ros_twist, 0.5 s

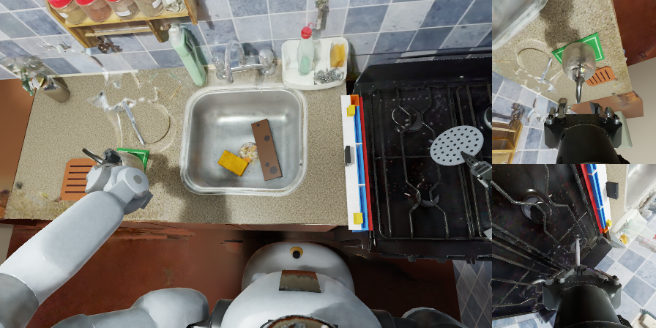R 391 -425 545, 76 16 -63, 38 68 63, 5. L 358 537 640, 40 66 -64, -86 52 0, 54. Camera 148 7 1363, 26 16 -95, 3 -99 -16

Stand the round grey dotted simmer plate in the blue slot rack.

right_twist: {linear: {x: 0.054, y: 0.090, z: 0.014}, angular: {x: -0.28, y: 0.08, z: 0.19}}
right_gripper: {position: 0.000}
left_twist: {linear: {x: 0.000, y: 0.000, z: 0.000}, angular: {x: 0.00, y: 0.00, z: 0.00}}
left_gripper: {position: 0.054}
